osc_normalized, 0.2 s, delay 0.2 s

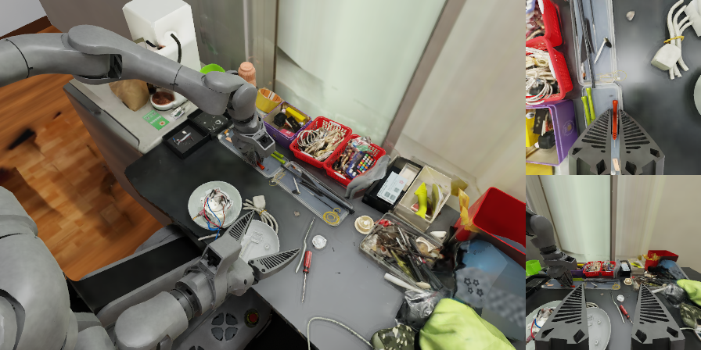R 351 -259 239, 93 2 -37, 2 -100 2, 119. L 580 12 23, 17 -2 -99, -98 10 -17, 15. Camera 93 -467 955, 41 38 -83, 69 -72 1

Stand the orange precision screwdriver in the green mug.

[0.000, 0.000, 0.000, 0.000, 0.000, 0.000, -0.98, 0.004, -0.003, -0.009, 0.000, 0.000, 0.000, 0.74]
